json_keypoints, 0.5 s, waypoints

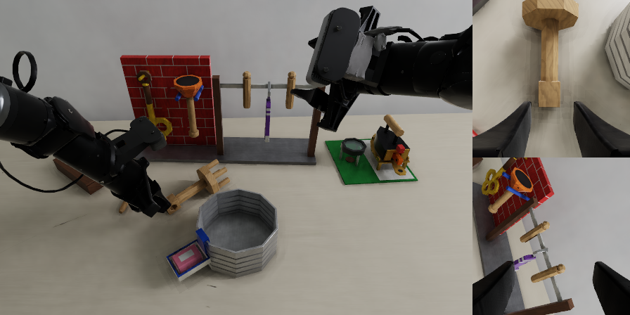R 460 -127 256, 78 54 -31, 55 -36 75, 70. L 404 126 48, 28 -40 -87, -81 -59 1, 38. Camera 5 -20 452, 78 1 -62, 0 -100 -2
{"right": {"points": [365.8, -191.4, 293.3, 435.0, -110.5, 221.9, 484.5, -143.2, 289.5]}, "left": {"points": [370.7, 174.2, 152.3, 380.8, 108.9, 48.1, 427.5, 142.8, 47.3]}}

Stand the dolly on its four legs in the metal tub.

{"right": {"points": [366.1, -191.5, 293.4, 435.1, -110.5, 221.9, 484.8, -143.2, 289.9]}, "left": {"points": [383.6, 159.5, 123.6, 394.6, 93.7, 19.6, 442.3, 128.0, 19.5]}}
